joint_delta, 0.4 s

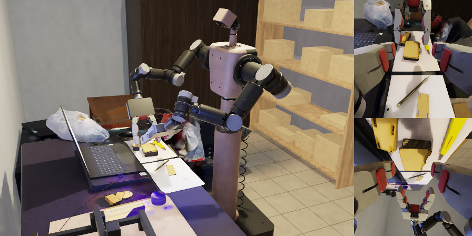R joints -43 105 -113 55 46 -80 -60, 482 -13 59, 1 71 -71, -100 2 2, 105. L joints -130 -85 114 -73 -69 82 60, 471 73 111, 3 -82 -57, -100 -3 -1, 106. Camera 956 1736 859, -32 -88 -34, -94 34 0

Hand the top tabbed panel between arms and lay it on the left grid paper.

R507501503451510528466499
